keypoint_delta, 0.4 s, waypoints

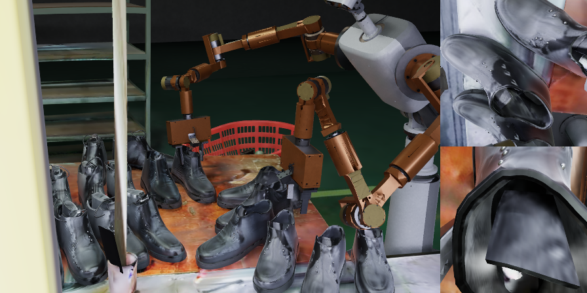R -104 739 1977, 8 99 -15, -89 0 -45, 70. L 192 604 1316, -5 100 -1, -25 0 97, 84. Camera 847, 0 33 94, 100 0 0

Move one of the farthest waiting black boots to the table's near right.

R500498498513500506489500494 L500500500
